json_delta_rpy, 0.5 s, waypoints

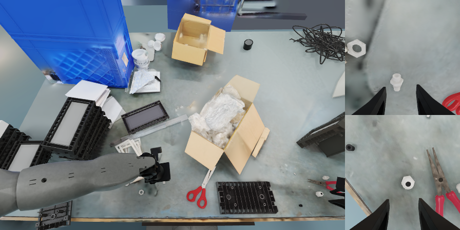R 260 -587 53, 19 28 -94, 83 -55 0, 37. L 331 109 49, 6 -21 -98, 11 -97 21, 36. Base. Head 0 58. Camera 160 62 819, 53 1 -85, 2 -100 0

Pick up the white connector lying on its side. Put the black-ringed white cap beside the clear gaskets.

{"right": {"position": {"x": 10.2, "y": 8.4, "z": -16.4}, "rotation": {"roll": 0.2, "pitch": 0.1, "yaw": -15.3}, "grip": 0.42}, "left": {"position": {"x": -11.4, "y": -0.7, "z": -35.6}, "rotation": {"roll": 0.6, "pitch": -2.4, "yaw": -0.3}}, "base": {"forward": 0.0, "left": 0.0, "turn_left": 0.1}}
